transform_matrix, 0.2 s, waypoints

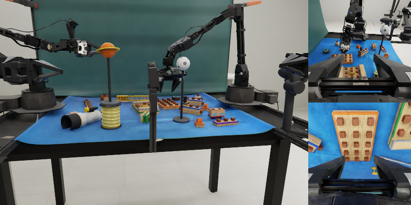R 104 -120 87, 25 5 -97, -15 99 1, 55. L -1 185 287, 0 -100 -5, -100 -1 4, 56. Camera -979 107 274, 96 -14 -22, -15 -99 0
right matrix: -0.956 -0.148 0.252 0.104 -0.140 0.989 0.051 -0.120 -0.257 0.014 -0.966 0.087; gripper: 0.055
left matrix: 0.045 -0.999 0.003 -0.001 -0.049 -0.005 -0.999 0.185 0.998 0.045 -0.049 0.287; gripper: 0.056

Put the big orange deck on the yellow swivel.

right matrix: -0.956 -0.144 0.254 0.106 -0.137 0.990 0.044 -0.127 -0.258 0.007 -0.966 0.082; gripper: 0.056
left matrix: 0.045 -0.999 0.003 -0.001 -0.048 -0.005 -0.999 0.185 0.998 0.045 -0.048 0.287
